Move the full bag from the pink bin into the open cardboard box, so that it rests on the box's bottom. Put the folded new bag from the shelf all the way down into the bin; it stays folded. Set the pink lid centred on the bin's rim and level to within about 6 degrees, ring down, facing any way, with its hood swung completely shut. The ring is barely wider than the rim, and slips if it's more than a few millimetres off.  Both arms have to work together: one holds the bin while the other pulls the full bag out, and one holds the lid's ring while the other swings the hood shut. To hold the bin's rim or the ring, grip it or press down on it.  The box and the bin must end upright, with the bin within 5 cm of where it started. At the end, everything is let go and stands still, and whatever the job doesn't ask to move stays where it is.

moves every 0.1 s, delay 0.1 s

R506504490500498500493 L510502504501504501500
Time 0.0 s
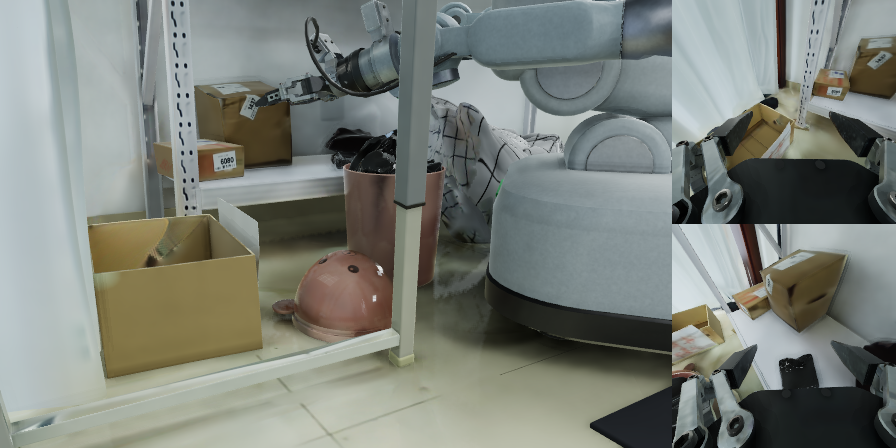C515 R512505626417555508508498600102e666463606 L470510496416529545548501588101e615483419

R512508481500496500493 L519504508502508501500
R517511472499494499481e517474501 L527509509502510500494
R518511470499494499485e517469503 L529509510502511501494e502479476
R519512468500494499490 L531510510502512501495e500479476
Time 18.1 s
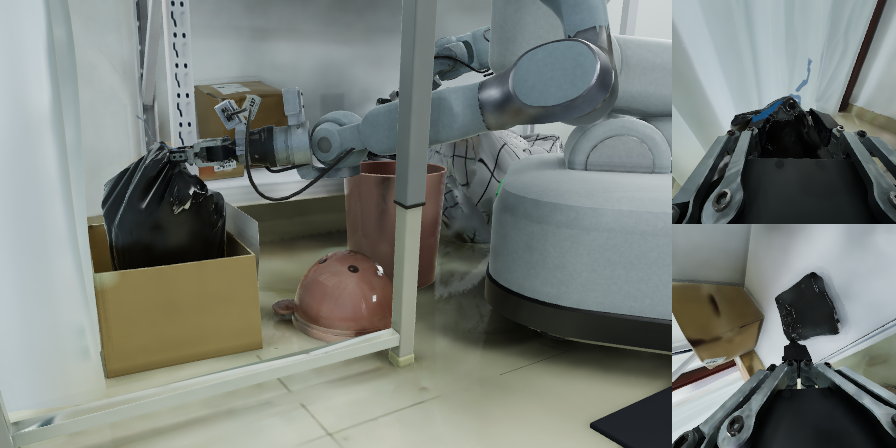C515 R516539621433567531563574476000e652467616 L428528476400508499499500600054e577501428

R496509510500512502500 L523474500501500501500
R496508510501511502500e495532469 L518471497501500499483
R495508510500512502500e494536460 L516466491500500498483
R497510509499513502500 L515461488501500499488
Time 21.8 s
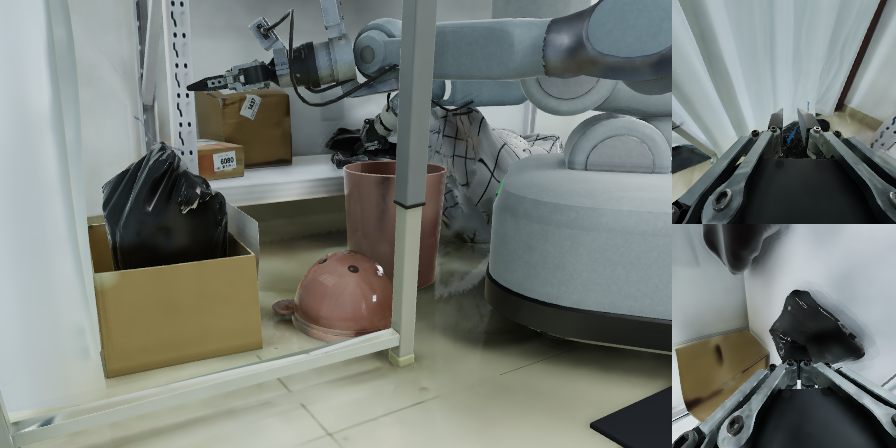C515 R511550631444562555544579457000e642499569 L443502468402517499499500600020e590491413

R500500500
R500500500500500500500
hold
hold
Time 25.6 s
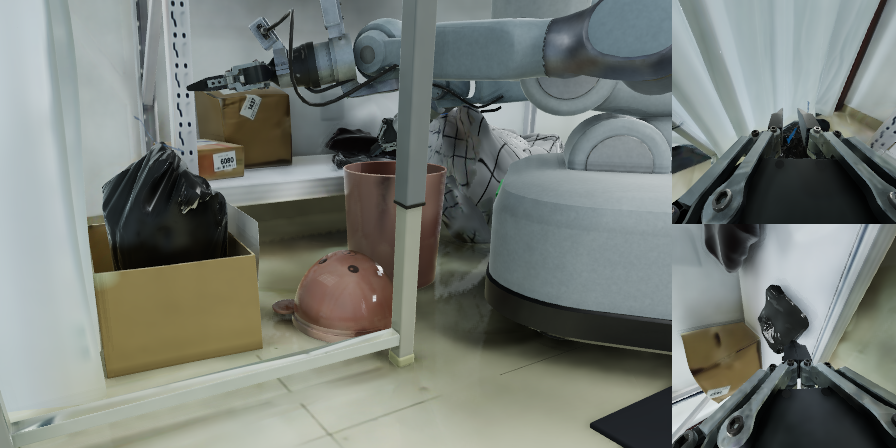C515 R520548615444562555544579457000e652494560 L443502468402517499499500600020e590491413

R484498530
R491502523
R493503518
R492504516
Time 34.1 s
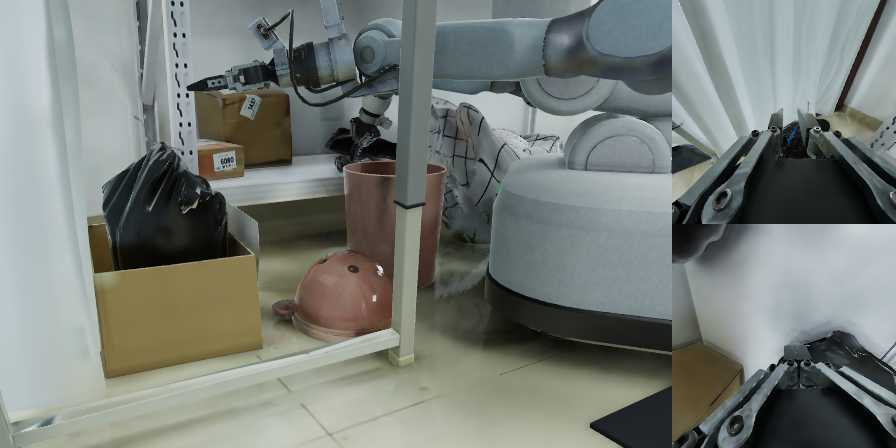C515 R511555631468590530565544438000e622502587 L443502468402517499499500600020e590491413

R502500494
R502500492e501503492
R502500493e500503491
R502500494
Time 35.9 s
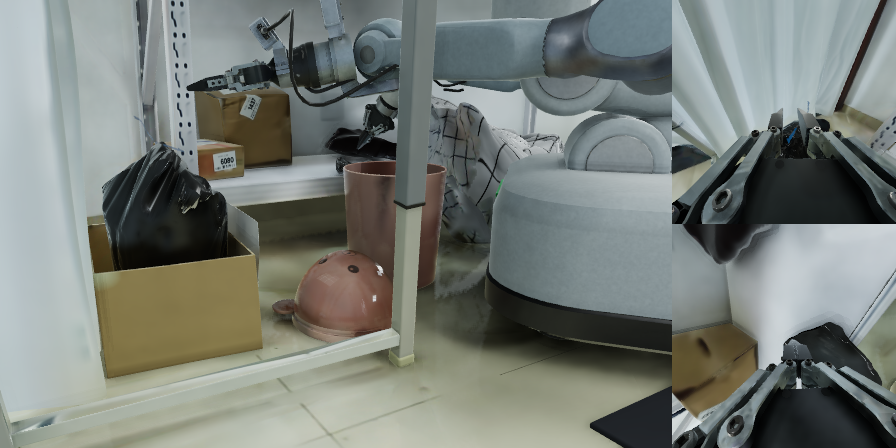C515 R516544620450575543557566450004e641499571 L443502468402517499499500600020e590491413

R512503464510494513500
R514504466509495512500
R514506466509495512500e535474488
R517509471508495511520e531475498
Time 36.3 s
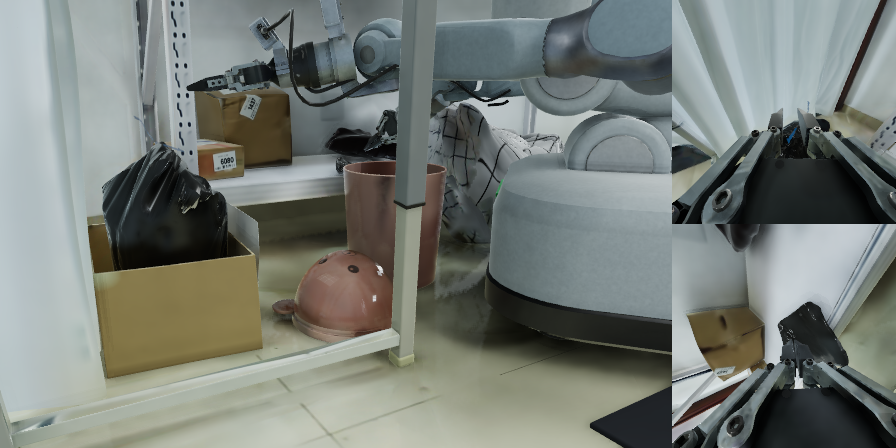C515 R519543608433556549545583466004e658490558 L443502468402517499499500600020e590491413

R521514475507495508520
R516512485504497504515
R513512490502497503531
R511509492503497504528e508492509
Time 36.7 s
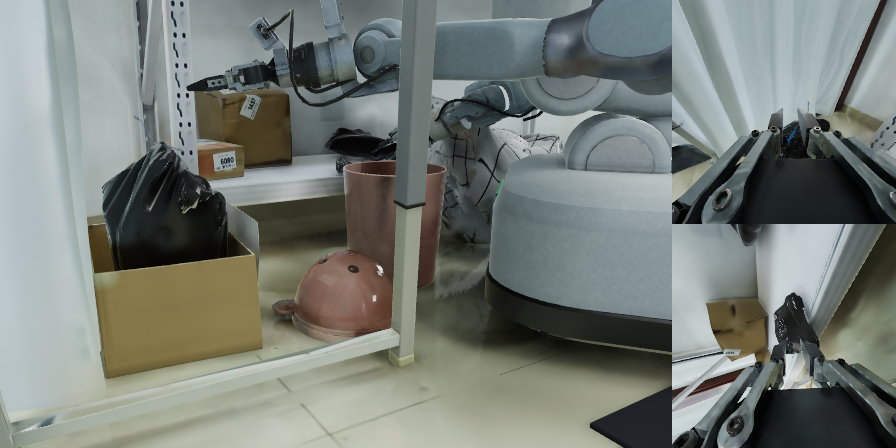C515 R525546600425544549536590476027e667482557 L443502468402517499499500600020e590491413

R514513493503498503520e508492512
R510510494502498502505
R504510497501499501528
R500509499500500500528
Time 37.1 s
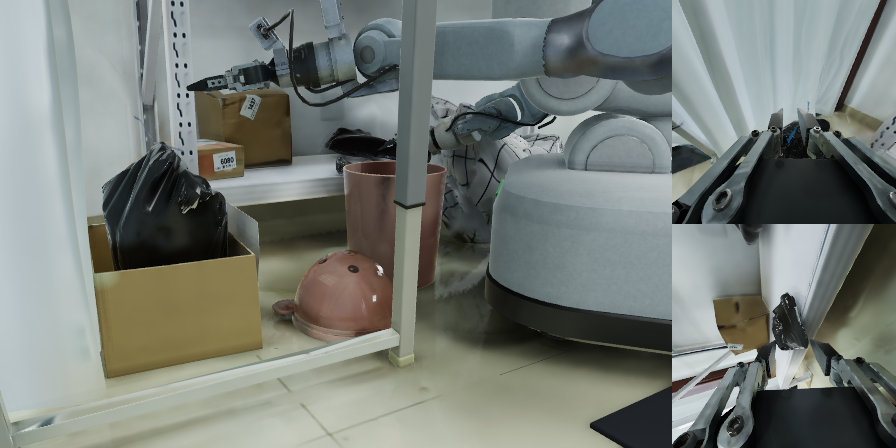C515 R529549598422538549533592480057e669480560 L443502468402517499499500600020e590491413

R497509500500500500520e496505509
R496507500500499501506e495505511
R497508501
R498508501
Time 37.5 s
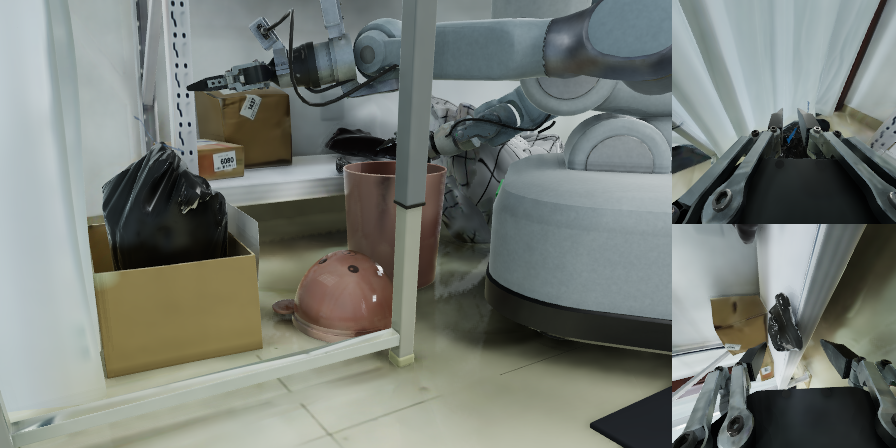C515 R528552598421538549532593480078e668481561 L443502468402517499499500600020e590491413

R498504500
R498501500
hold
hold
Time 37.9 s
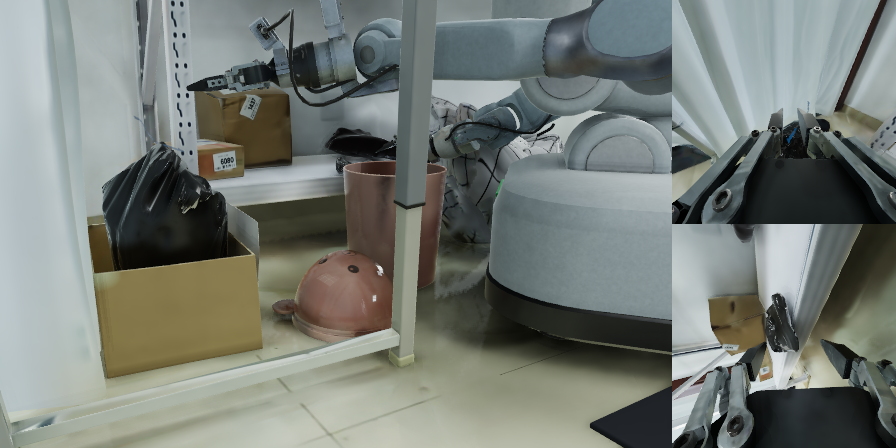C515 R528553598421538549532592480078e667482562 L443502468402517499499500600020e590491413

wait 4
R497501501
R494501503
R490502505
R490502505
R492502505
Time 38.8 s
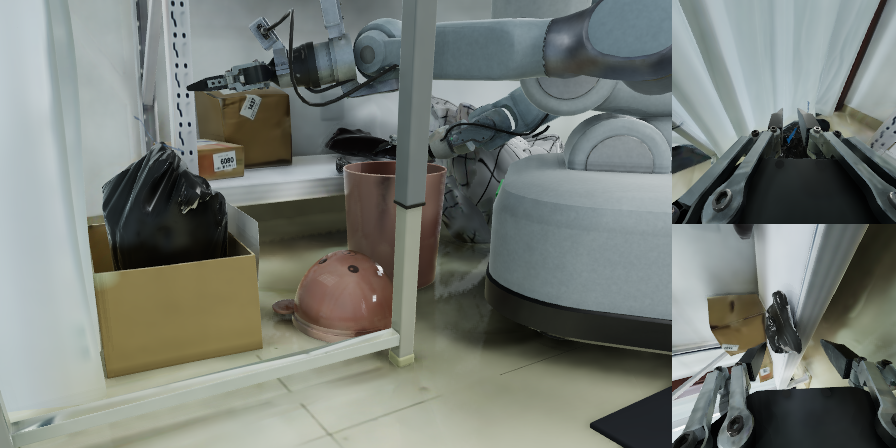C515 R525553599421538548532593480078e666484562 L443502468402517499499500600020e590491413

R494502504
R494502504e494505508
R493502505e494505509
R493502505
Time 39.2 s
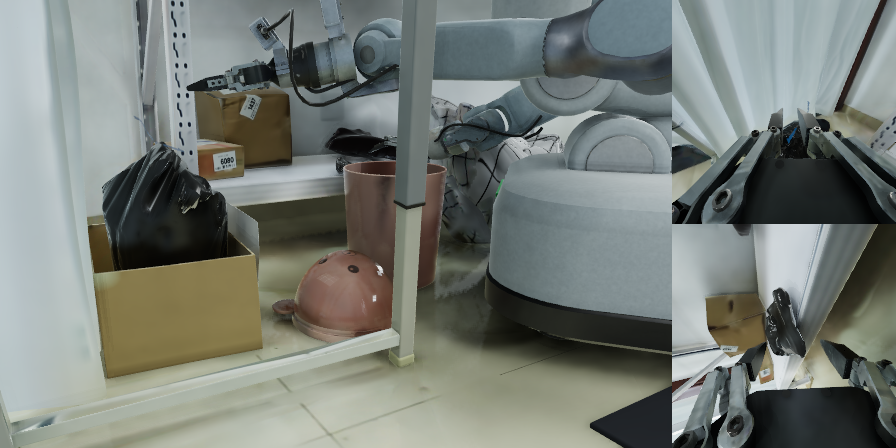C515 R522554601421538548532593480078e663486564 L443502468402517499499500600020e590491413

R495502504
R498501502500501500460
R500501501500500500460
R501501500500500499460
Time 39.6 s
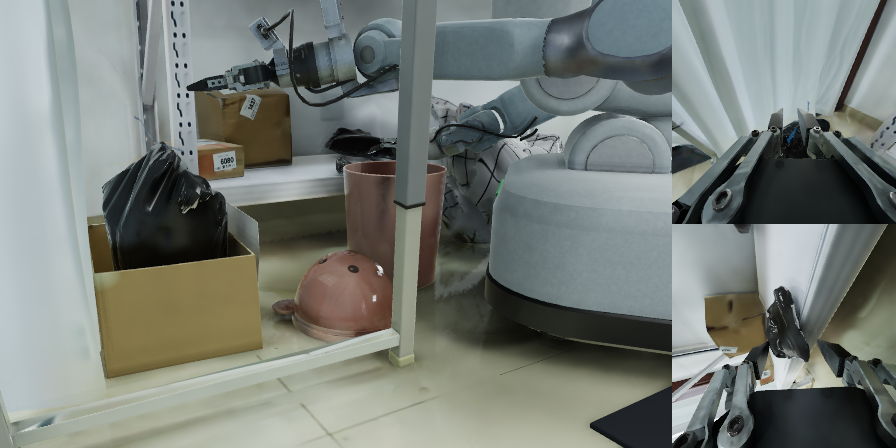C515 R520554602421538548532593480059e662487565 L443502468402517499499500600020e590491413

R501500501501500499460
R500499501501500500463
R500499501500500500475
R501502500499500499487
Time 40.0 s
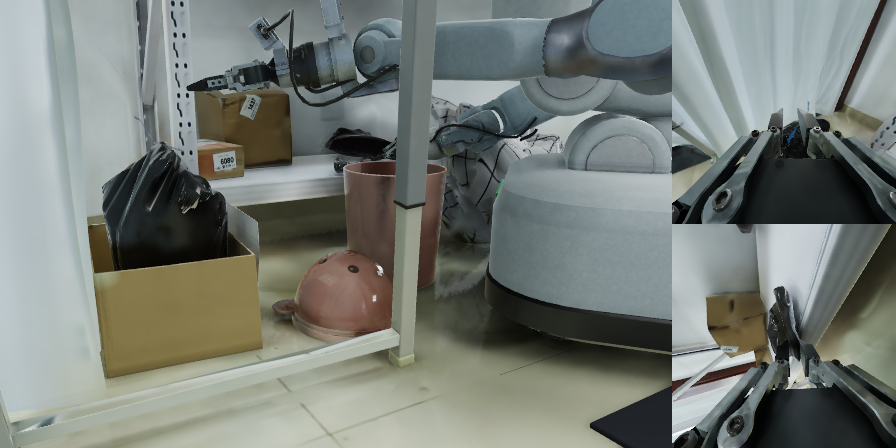C515 R520553602421537549531593481014e662487565 L443502468402517499499500600020e590491413

R502503500500500499487
R502503500500500499487
R502503500
R502503500
R502503500
R502503500
R502503500
R502503500
R502503500
R502503500
R502503500
R502503500
R502503500
R502503500
R503495499
R503487499
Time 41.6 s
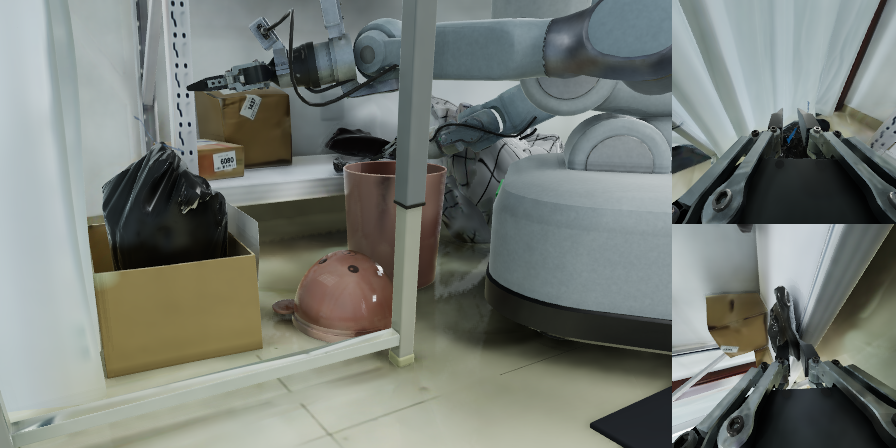C515 R520553602421538548532593481014e663486566 L443502468402517499499500600020e590491413

R503473498
R502460498
R502457495500498501489
R501460493500496501492e515486498
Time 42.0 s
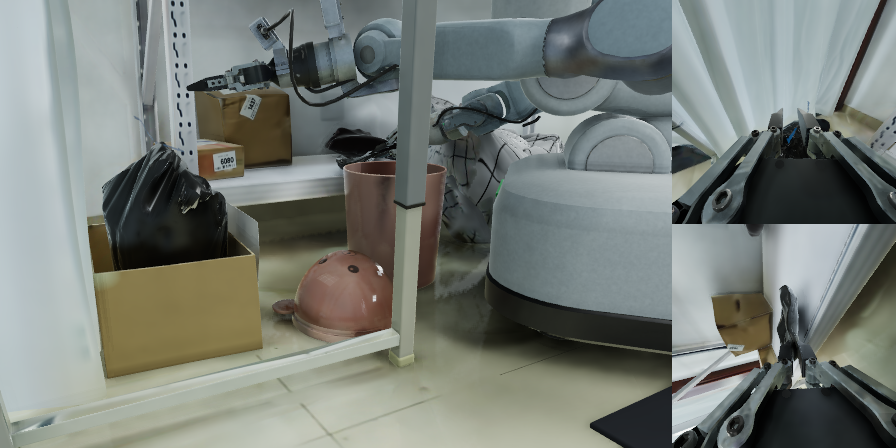C515 R522545601422540548534592480009e666483567 L443502468402517499499500600020e590491413

R500465488502491499493e516483503
R500472484502487498493
R500477480502484497493
R501479478501482496493
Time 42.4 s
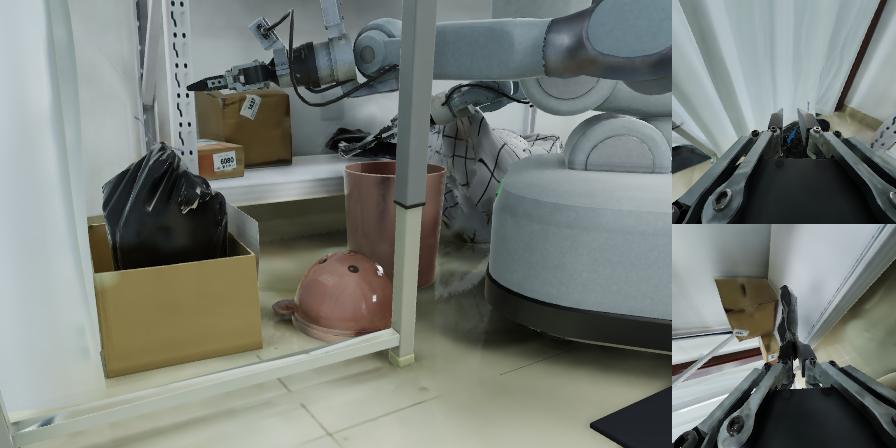C515 R523535595417543536541590486009e672476572 L443502468402517499499500600020e590491413

R501480476501481496493
R500480477502481496493
R500481477502481496493
R500481477502481496493
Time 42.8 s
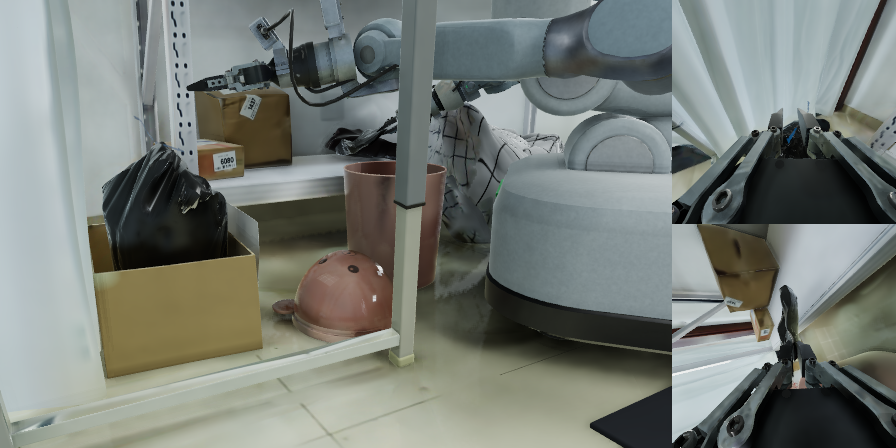C515 R525530584415551511551586500009e675465589 L443502468402517499499500600020e590491413

R500481476502481496493
R500481475502480496493e494482530
R500481476501480496493e491484529
R500481477501481496493
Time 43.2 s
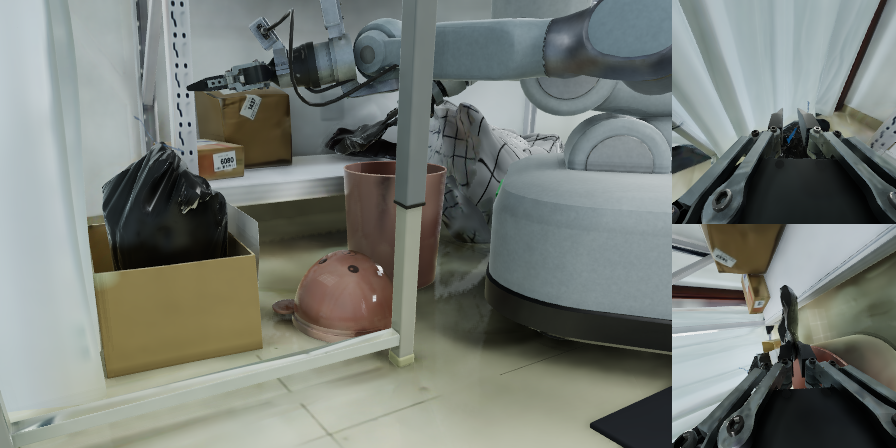C515 R527526574420558488556581516009e672457603 L443502468402517499499500600020e590491413

R499482476502481496493
R499481475502481497493
R498481476502481497493
R499481476502480496493
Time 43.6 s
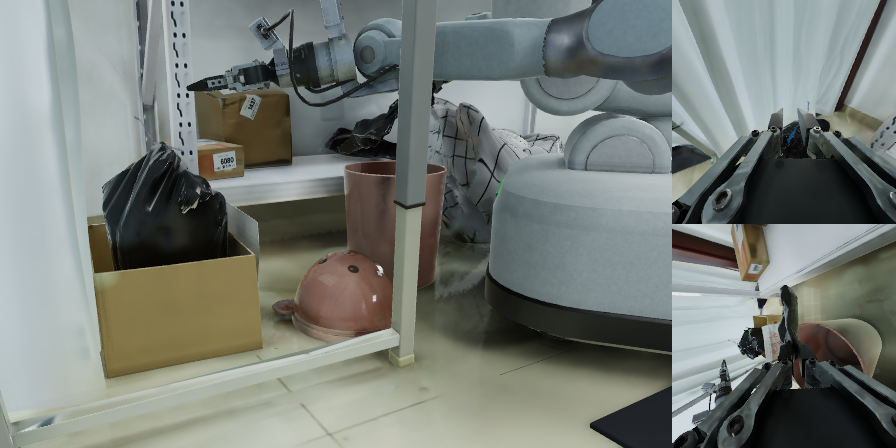C515 R529522566429564471557576530008e666452614 L443502468402517499499500600020e590491413

R498481476502480497493
R499482476501481497493
R501488476502483495493
R500492478504484495493
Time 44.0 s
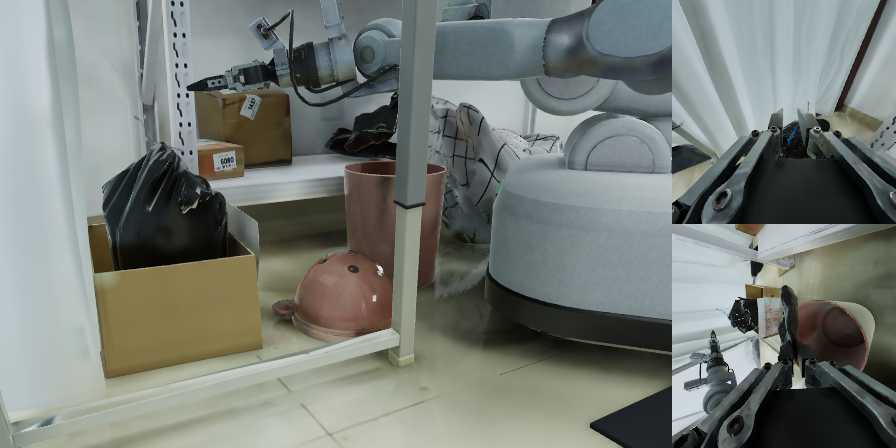C515 R530517555447572454553570548008e652453626 L443502468402517499499500600020e590491413

R500500478506487494493
R500508479509490492493
R501517478511494491493
R501522478512496491493
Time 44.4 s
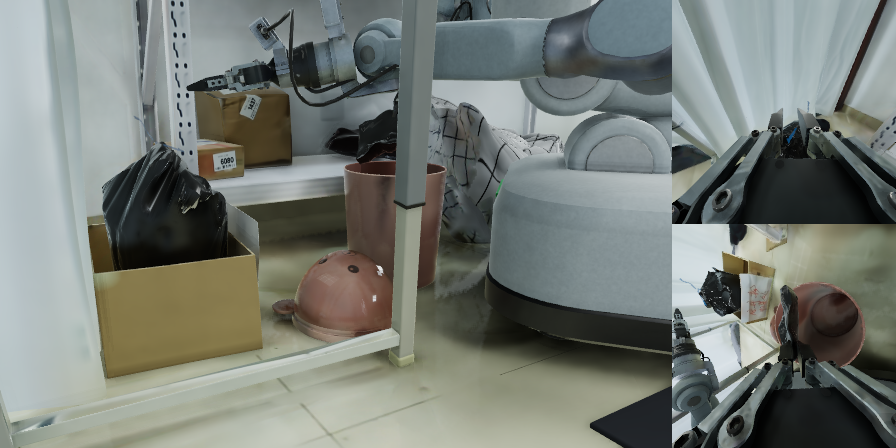C515 R532522549464584459554555564008e636466626 L443502468402517499499500600020e590491413

R502527480511497491493
R500529483511498492493
R499519489507499495493e466514497
R499520491504498496493e474502505
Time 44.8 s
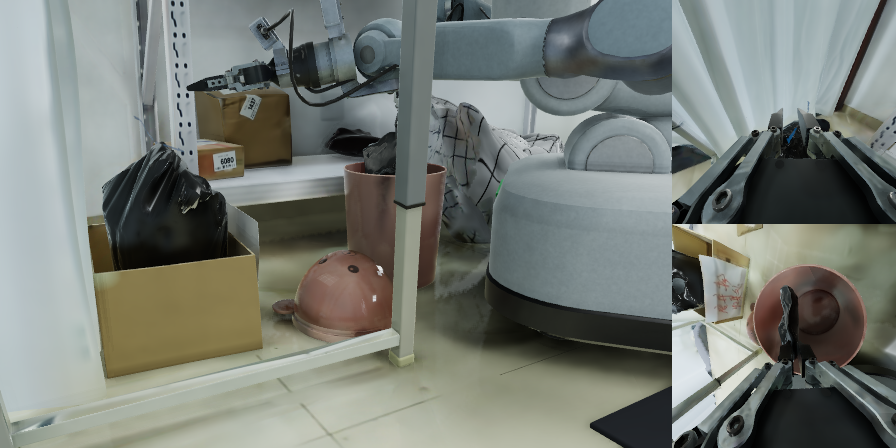C515 R534533542477593471559538572008e622481620 L443502468402517499499500600020e590491413

R497529499506498497493
R499530497505499497493
R499530496504499497493e484504499
R497532497504498497493e481502500
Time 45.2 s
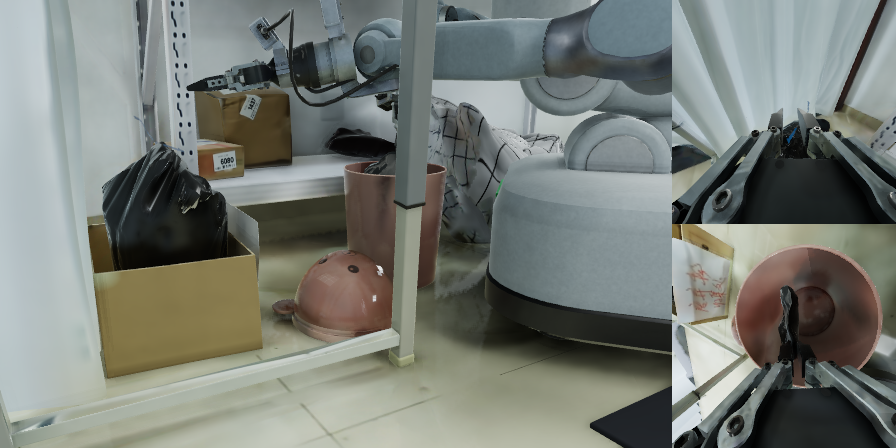C515 R534543542482595477559530575008e616484619 L443502468402517499499500600020e590491413

R497531499504498497493
R497531498504498497493
R497531497505498498493
R498529498505498498493e482504496
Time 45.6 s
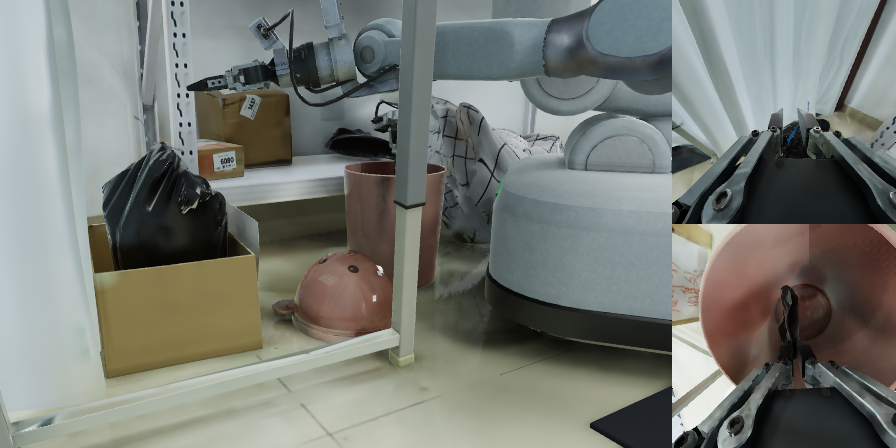C515 R534556542487598483559522578008e610486617 L443502468402517499499500600020e590491413

R499518498e484498503
R496513499502499499493
R496513498
R497514498502499499493
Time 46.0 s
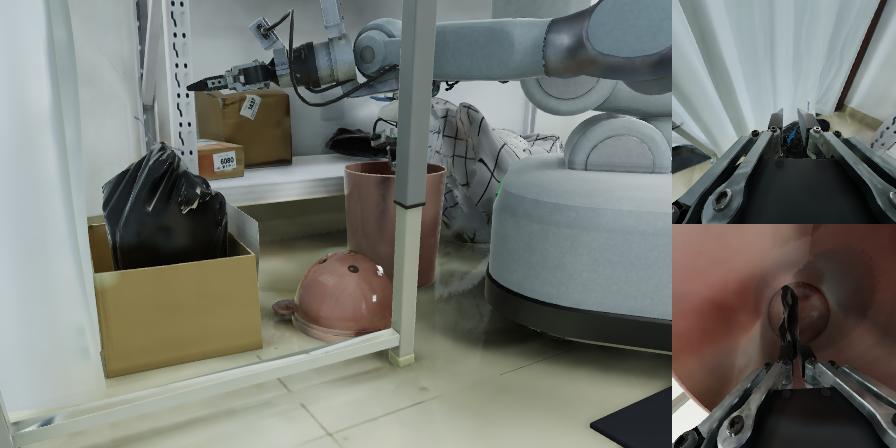C515 R535565542491599487558516580008e605487616 L443502468402517499499500600020e590491413

R497512499e487498502
R497508497e486496504
R496506500501500501493
R497506499501500500493
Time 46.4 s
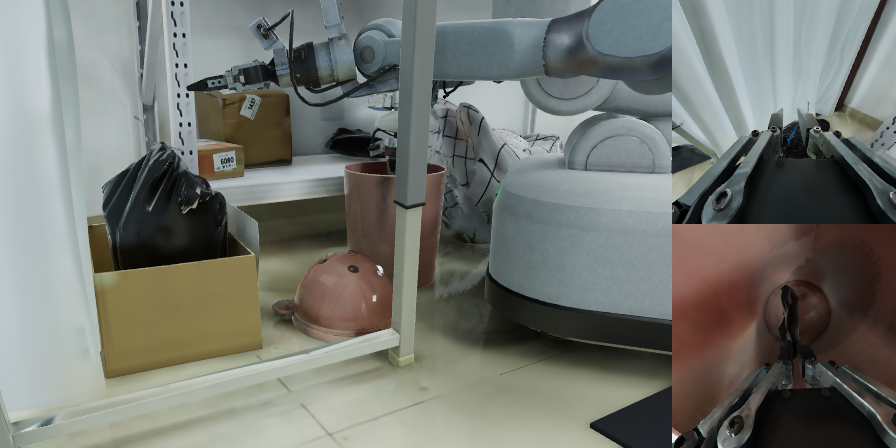C515 R535570542492599489558513581008e601487616 L443502468402517499499500600020e590491413

R496506498
R496506499501499500493e488497502
R496504498e487495504
R495500498
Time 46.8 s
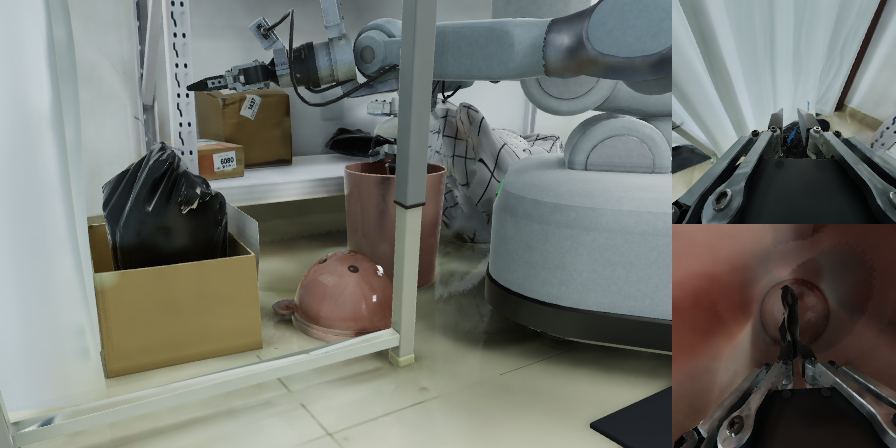C515 R535573542494599491557511581008e599486616 L443502468402517499499500600020e590491413

R496499497
R496498497
R496498497
R496498497
R496498497
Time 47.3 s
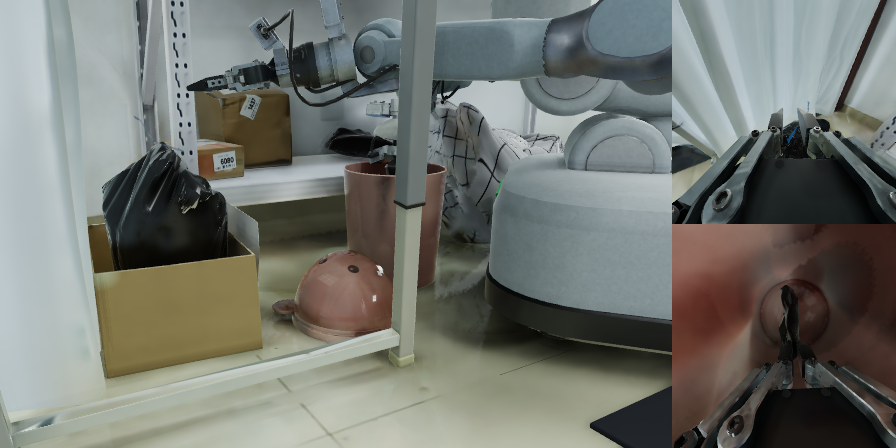C515 R535573542494599491557511581008e598486617 L443502468402517499499500600020e590491413

R497498498
R498498499
R499499499
hold
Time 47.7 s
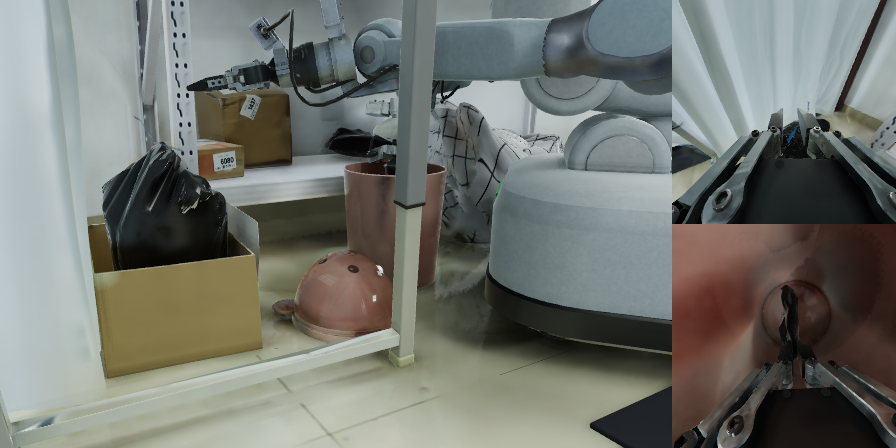C515 R534572541493599490557512581008e598486617 L443502468402517499499500600020e590491413

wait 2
R500501500
R500503500
R500506500
R501509501
R502507501e493495504
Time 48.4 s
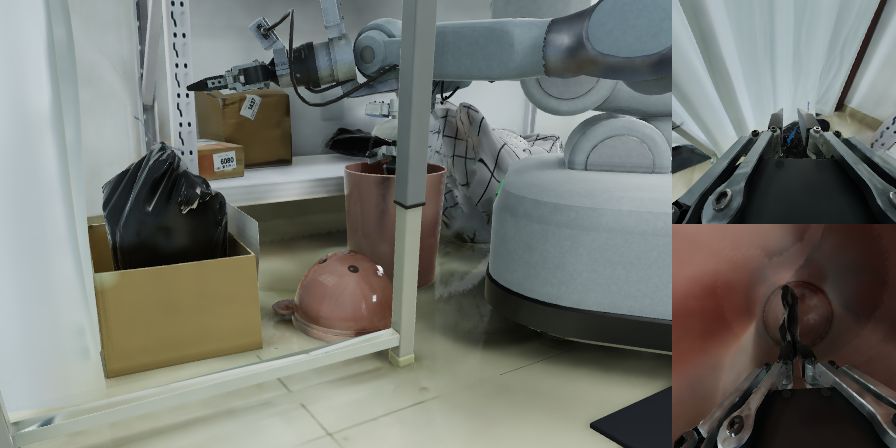C515 R533574541492599490557512581008e597486617 L443502468402517499499500600020e590491413

R502507501e492495505
R499508503
R500508503
R501508501
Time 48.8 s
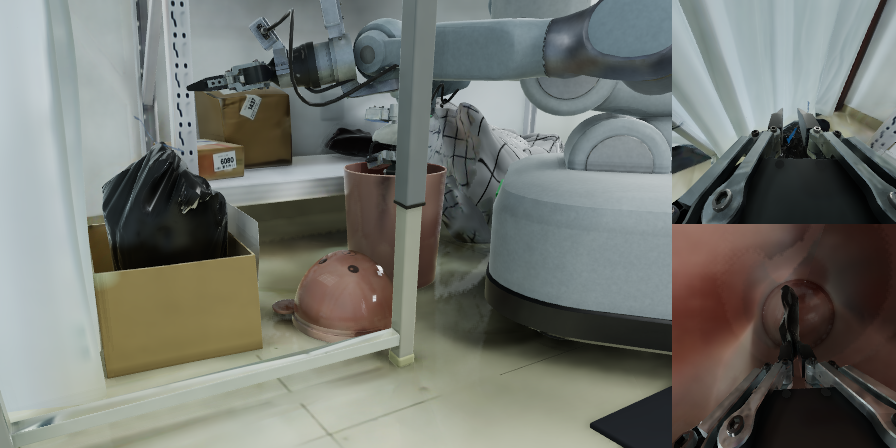C515 R534576541493599490557512581008e596485617 L443502468402517499499500600020e590491413

R501508501
R500500500
R500500500500500500493
hold
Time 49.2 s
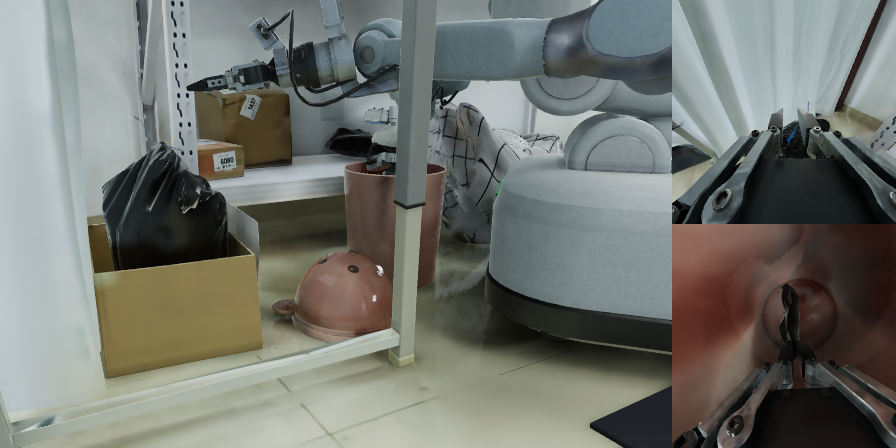C515 R533576540492599490557513581008e595485617 L443502468402517499499500600020e590491413

hold
R501501501500500500540
R501501501500500500540
R501501501500500500540
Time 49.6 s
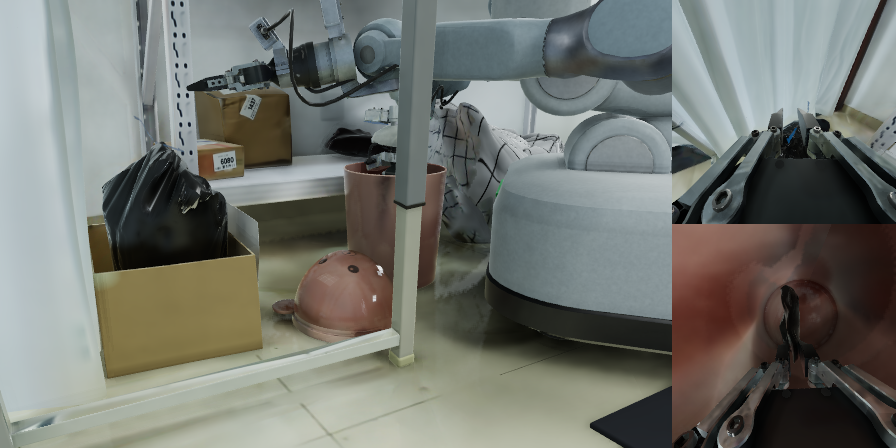C515 R533577540492599489557513581034e595485617 L443502468402517499499500600020e590491413

R501500500500500500522
R500500500500500500509
hold
hold
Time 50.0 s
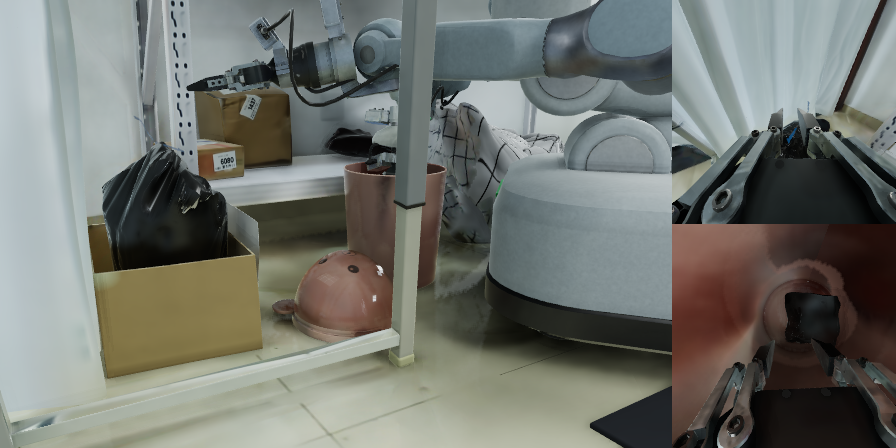C515 R533577540492599489557513581055e596485617 L443502468402517499499500600020e590491413

hold
hold
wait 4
R500492500
R500483500
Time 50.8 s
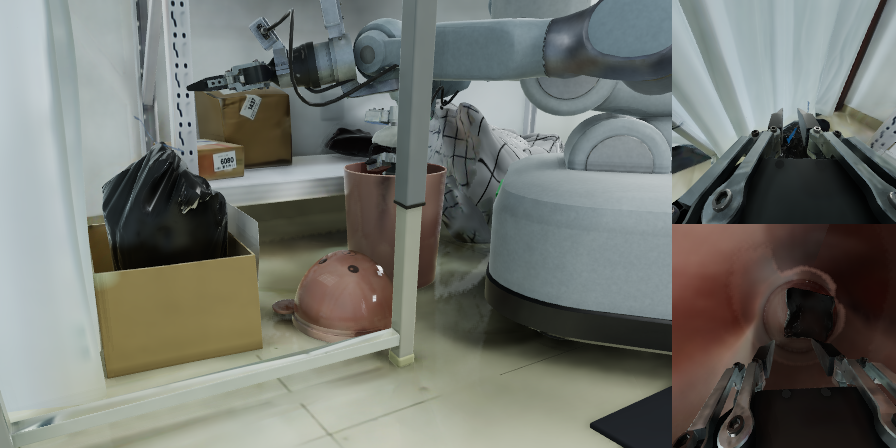C515 R533576540492599489557513581055e595485617 L443502468402517499499500600020e590491413

R498472496500499500490
R496465492500497501490
R495467490500497501492
R495469485500496501474e476492503
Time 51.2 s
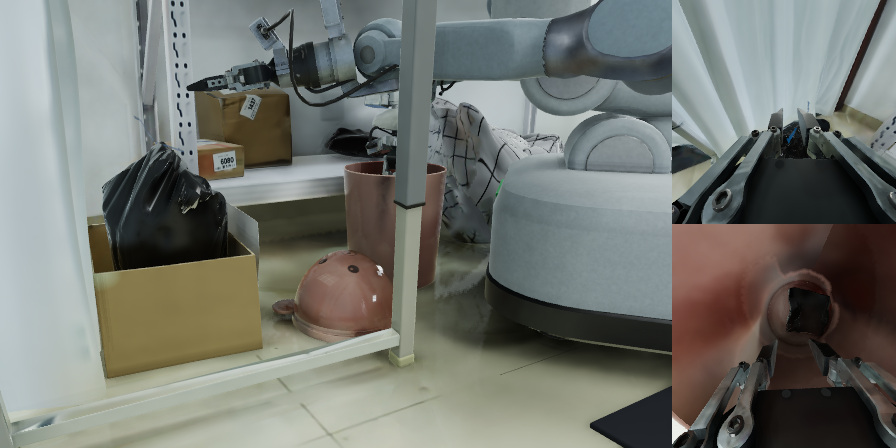C515 R533565538493599490554512583046e592484618 L443502468402517499499500600020e590491413

R494468482500495501476e469490502
R494466481501493502483
R496477486500495501495
R497478484500495500478e470489499
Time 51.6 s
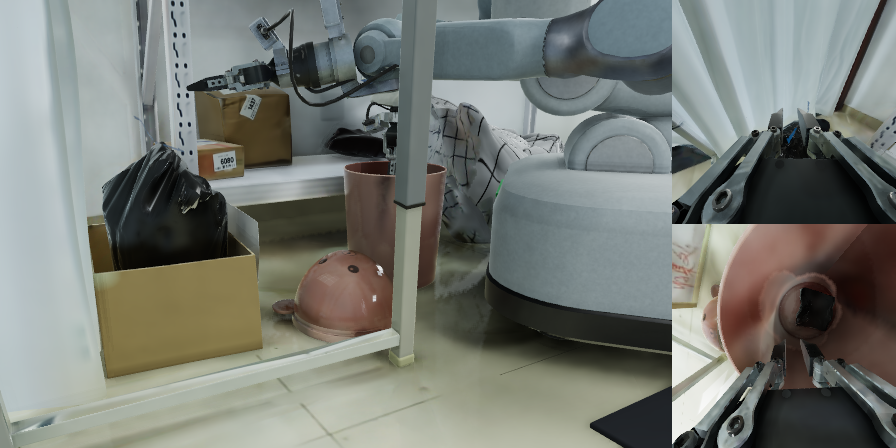C515 R531553531493599489548513587022e581481617 L443502468402517499499500600020e590491413

R497475482502494500478e461485497
R493468478502492502487
R497480485501494501500
R496484484502493501500e457474494 L505502501501501497500
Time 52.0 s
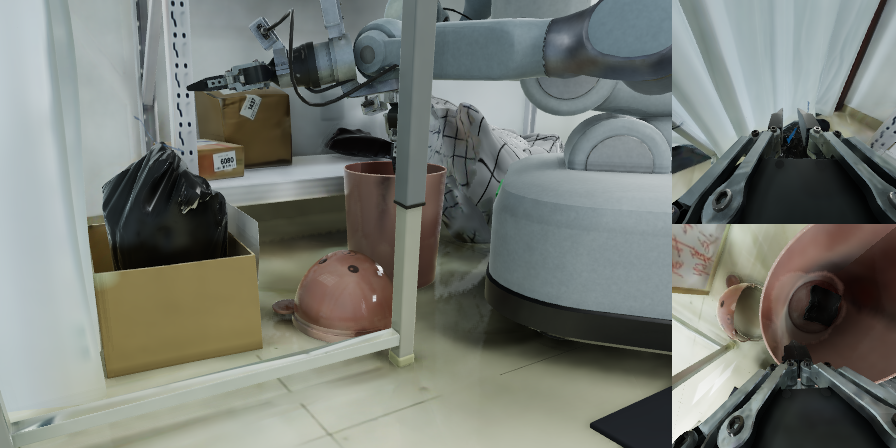C515 R530543524493599490541512591000e566474615 L443502468402517499499500600020e590491413

R499484476503492500500e444466485 L511505502502501495500
R493480472504490502500 L514504502503502495500
R496498474505488501500 L522510503505503491492
R499515473504486501500e464485470 L530514504507503488492
